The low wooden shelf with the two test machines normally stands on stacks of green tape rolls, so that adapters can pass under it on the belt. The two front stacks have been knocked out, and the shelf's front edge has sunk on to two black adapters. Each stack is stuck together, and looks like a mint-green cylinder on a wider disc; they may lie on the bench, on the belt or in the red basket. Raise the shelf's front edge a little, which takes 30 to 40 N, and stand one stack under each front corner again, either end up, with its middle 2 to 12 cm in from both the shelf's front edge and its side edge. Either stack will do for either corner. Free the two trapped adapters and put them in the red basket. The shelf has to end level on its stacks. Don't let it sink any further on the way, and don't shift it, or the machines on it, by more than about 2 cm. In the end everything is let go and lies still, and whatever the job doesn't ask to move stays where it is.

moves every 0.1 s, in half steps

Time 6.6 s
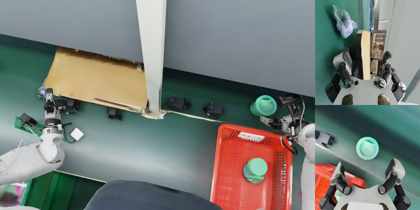C575 R615730304481577561595500530121e604685190 L396735325486513598502401514090e369661235

L506496523
L506498523e505514495
L506496523e505516493
L503500516
L502502510
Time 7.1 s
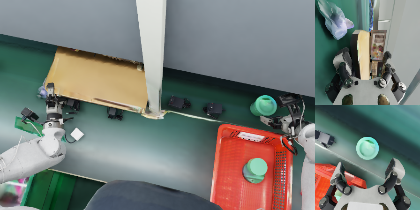C575 R615730304481577561595500530121e604685190 L397734330486513598502401514090e370663234

L503492508
L504480509
L503484508
L503486508
L503486508
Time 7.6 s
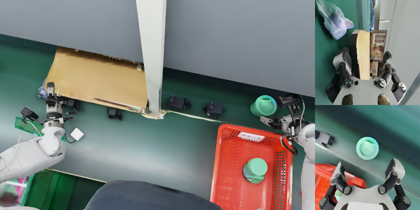C575 R615730304481577561595500530121e604685190 L397734330486515598503401515091e369663234

L503486508
L503486508
L503486508
L503488508
L503488508
L503488508
L503490508
L503490506
L503490506
L503490506
L503492506504500499507
L503492506
L503492506
L503492506
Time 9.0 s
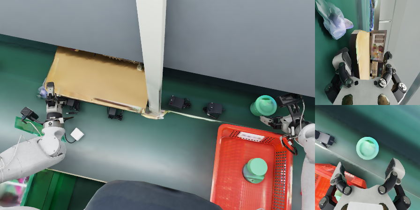C575 R615730304481577561595500530121e604685190 L397733330486514598503401515093e369662234

L503492506
L503492506
L503484508
L504480509
L504474511
L504472511
L504470513
L505470517
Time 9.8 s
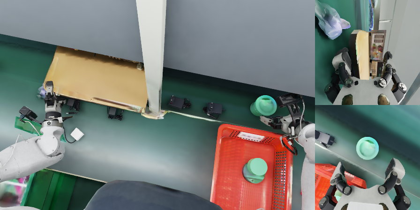C575 R615730304481577561595500530121e604685190 L397731330486515598503401515093e368660234

L505468519
L507464519
L507462519
L507460519506500497500
L505456519508500497500
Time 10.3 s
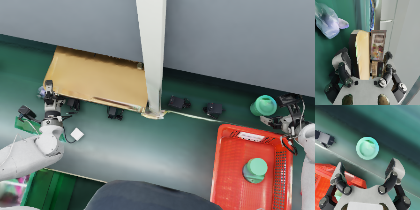C575 R615730304481577561595500530121e604685190 L397729330485517597504402518094e367658234

L504452520508500499500e494492491
L504452520508500499500e494492491
L504450520509502496500
L504458520510502498500
L504464520510500498500
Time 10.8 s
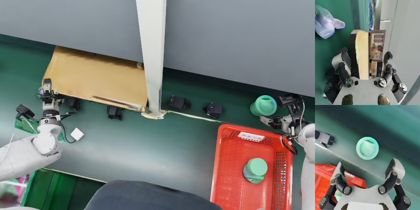C575 R615730304481577561595500530121e604685190 L397726330486517597504402518095e366656233

L504468520510500498500
L504468520509500496500
L504468520509500496500
L504468520509500496500
L504468520510500498500
L504468520510500498500
L504468520509500496500
L504468520508502497500
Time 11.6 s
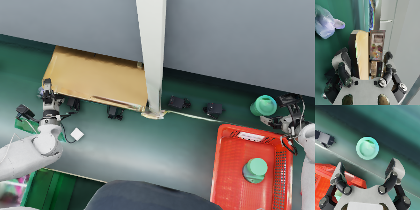C575 R615730304481577561595500530121e604685190 L397726330485517597504402518095e366656233

L504468520508502499500
L504466520510500498500
L504468520510500498500
L504468520510500498500
L504468520510500498500
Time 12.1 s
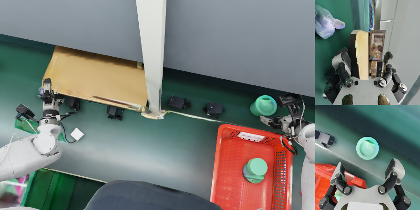C575 R615730304481577561595500530121e604685190 L397726330485517597504402518095e366656233

L504468520510500498500
L504468520509500496500
L504468520509502496500
R497524515 L504468520510502498500
R491548528 L504468520510500498500
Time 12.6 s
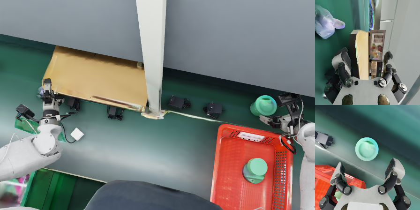C575 R615731305482577562595499530121e604685191 L397726330486517597504402518095e366656233

R484562537 L504468520510500498500
R485560543 L504468520509500496500
R487542539 L504468520509500496500
R488526535 L504468520510500498500
R496510521502500502460 L504468520510500498500
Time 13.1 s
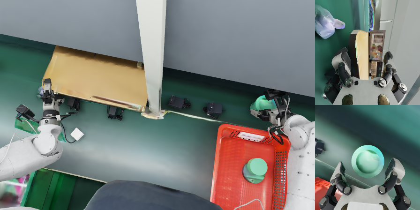C575 R611743315481577561595499530115e599689201 L397726330485517597504402518095e366656233

R497502509500500502460 L505468519508502499500
R502500500500500500461 L505468519508502497500
R500502498500500500479 L504468520509500496500
R500502498500500500479 L504468520509500496500
R500502498500500500479 L504468520510500498500
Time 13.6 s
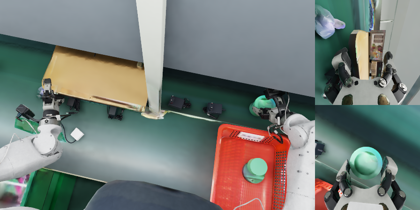C575 R611743316481576562595500530092e599688202 L397726330485517597504402518095e366656233

R496472499 L504468520510500498500
R493444497 L505468519510500498500
R482406501 L505468519510502498500
R473390499502498500490 L505468519510502498500
R432410494504494499490 L505468519510502498500
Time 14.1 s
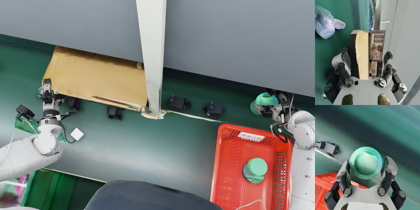C575 R606727314480577561595500530092e600687200 L397726330485517597504402518095e366656233

R405434489504494497490 L505468519509502496500
R370470478500490500490 L505468519509502496500
R360486476502488500490 L504466520509502496500
R355496471500488500490 L504466520510500498500
R356498467500490500490 L504468520510500498500
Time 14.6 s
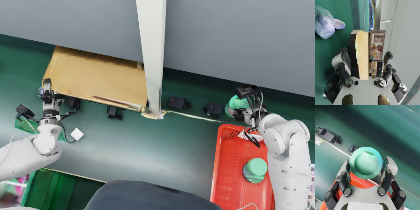C575 R575721309477577560593499536092e596692196 L397726330485517597504402518095e366656233

R357498463502492502490e485516486 L505468519509500496500
R356500457500492502490e486512488 L505468519509500496500
R363504447500492500490 L505468519509500496500
R362506443502492500490 L505468519509500496500
R363508437500494500490 L505468519509502496500
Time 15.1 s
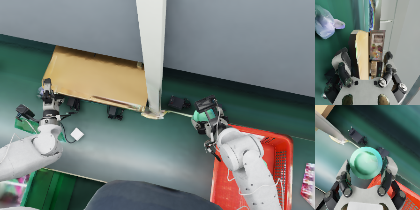C575 R541722297475577559592499540092e590697193 L397726330485517597504402518095e366656233

R362508435 L505468519509502496500
R362510441e465520508 L505468519509502496500
R360514444e460520517 L505468519509500496500
R359524462502500502490 L504468520510500498500
R356530479502506502490 L504468520510500498500
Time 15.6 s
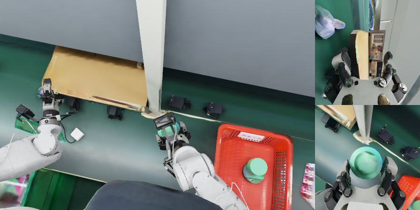C575 R508727285476576560592499538092e576704196 L397726330485517597504402518095e366656233

R359544497498512502490 L505468519509502496500
R362550510498516502490 L505468519509502496500
R378550524500518500490 L505468519510500498500
R391546528500516500490 L505468519510500498500
R429536533500512500490 L505468519509502496500
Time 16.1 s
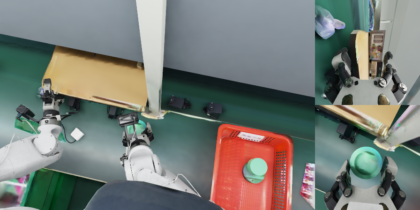C575 R481738288484576562597500525092e551708203 L397726330485517597504402518095e366657233

R458526536500508500490 L505468519508502497500
R481520540500506500490e453494508 L505468519508502497500
R487516539502506500490e458494505 L505468519510500498500
R496510521 L505468519510500498500
R499504506 L505468519510500498500
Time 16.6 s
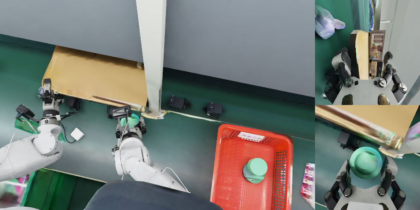C575 R474743296487576563598500520092e541707205 L397726330485517597504402518095e366656233

R503500504 L505468519510502498500
R503500504 L505468519508502499500
L505468519508502499500
L505468519509502496500
L505468519509500496500
L505468519509500496500
L505468519509500496500
L505468519509500496500
L505468519509500496500
L505468519509500496500
L505468519509502496500
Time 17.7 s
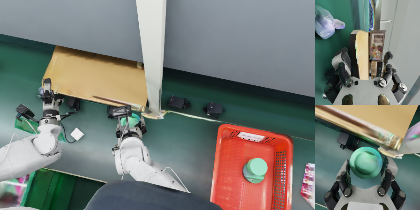C575 R474743296487576564598500520092e541707205 L397726330485517597504402518095e366656233

R500500500500500500515 L505468519509502496500
R500500500500500500515 L505468519509500496500
R500500500500500500513 L505468519510500498500
L505468519510500498500
L505468519510502498500
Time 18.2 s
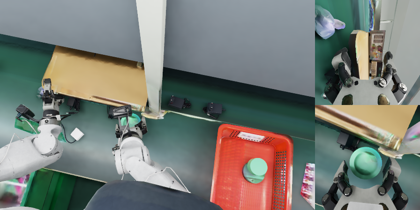C575 R474743297487576564598500520106e542707205 L397726330485517597504402518095e366656233

L505468519509502496500
L505468519509502496500
R508498474503484493500 L505468519509502496500
R516496450506468487500 L505468519510502498500
R522498431509456482500 L505468519510502498500
R523498423511450482500 L505468519509500496500
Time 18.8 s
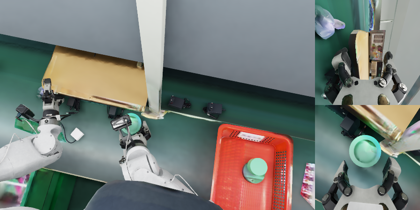C575 R477742289481575564592491538106e550708202 L397726330485517597504402518095e366656233

R509498450514452477500 L505468519509500496500
R495496481517458473500 L505468519509502496500
R480490512528448463500 L505468519509502496500
R470490524534436453500 L505468519510500498500
R469492534539432446500 L505468519510500498500
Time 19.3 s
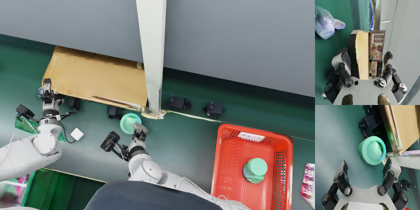C575 R475741285471569566557457570106e562705208 L397726330485517597504402518095e366656233

R469492534541430446500 L505468519509502496500
R471492532538436451500 L505468519509502496500
R477494529534442453500 L505468519510502498500
R482494526525460467500 L505468519510500498500
R490496522517476479500 L505468519509500496500
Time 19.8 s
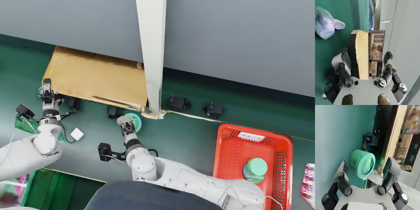C575 R467740293462561569493424564106e566696225 L397726330485517597504402518095e366656233

R495498529508490490500 L505468519509502496500
R500500536504500499500 L505468519508502497500
R504500544502506502500e486502502 L505468519509502496500
R506500544502508502500e484502503 L505468517510500498500
R505502540502508502500 L505468517510500498500
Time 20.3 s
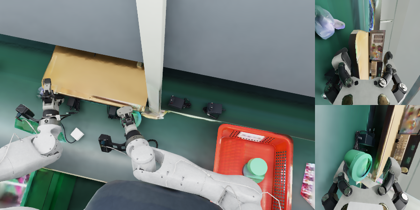C575 R468740302463559572492421561106e564695228 L397726330485517597504402518095e366656233

R504502534502506502500 L505468519509500496500
R504498524 L505468519508502497500
R502498510 L505468519508502497500
L505468517510500498500
L505470517510500498500
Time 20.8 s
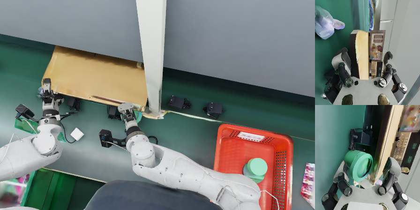C575 R468740305465559573494421561106e563695229 L397725330485517597504402518095e366656233

L505470519509500496500
L505470519508502497500
L505470519508502497500
L505468519510502498500
L505468517510500498500
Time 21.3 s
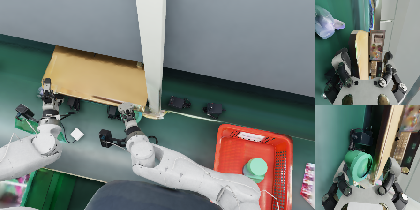C575 R468740305465558573494421561106e563695229 L397726330485517597504402518095e366656233

L505468517510500498500
L505470519509500496500
L505470519508502497500
L505470519508502497500
L505468517510500498500
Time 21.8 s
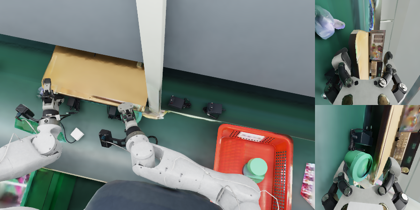C575 R468740305465558573494421561106e563695229 L397726330485517597504402518095e366656233

L505468517510500498500
L505470519509500496500
L505470519508502497500
L505470519508502497500
L505468519510502498500
